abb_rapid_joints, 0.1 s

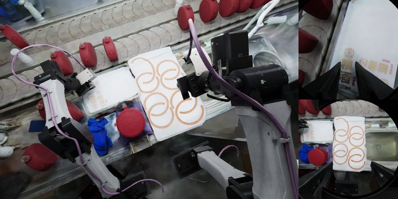R joints -12 75 91 -78 -7 -12, 282 -217 325, 47 2 -88, 3 -100 -1, 90. L joints 8 148 135 -68 30 80, 538 167 89, 21 -48 -85, -96 -28 -7, 33. Camera 151 -3 764, 27 -11 -96, -39 -92 0
T_ROB_R: MoveAbsJ [-11.9,75.2,90.7,-78.0,-6.9,-11.9], vmax, fine, tool0;
T_ROB_R: g_MoveTo 89.6;
T_ROB_L: MoveAbsJ [7.6,147.8,135.0,-67.9,30.3,80.1], vmax, fine, tool0;
T_ROB_L: g_MoveTo 33.1;

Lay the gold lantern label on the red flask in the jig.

T_ROB_L: MoveAbsJ [7.3,137.0,123.4,-60.2,32.1,74.5], vmax, fine, tool0;
T_ROB_L: g_MoveTo 30.8;
